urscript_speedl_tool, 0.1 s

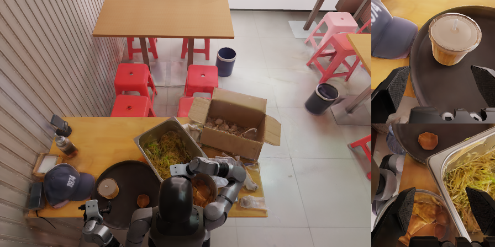R -23 1007 337, -57 82 -9, -17 -1 99, 65. L -383 1098 248, -13 61 78, 98 -1 17, 81. Camera 1193, 1 84 54, 100 -2 0

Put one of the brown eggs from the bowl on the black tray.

speedl(in_tool([-0.048, -0.010, -0.029, -0.13, 0.07, 0.21]), a=5) # right
rq_move(53) # right
speedl(in_tool([0.000, 0.000, 0.000, 0.00, 0.00, 0.00]), a=5) # left
rq_move(0) # left
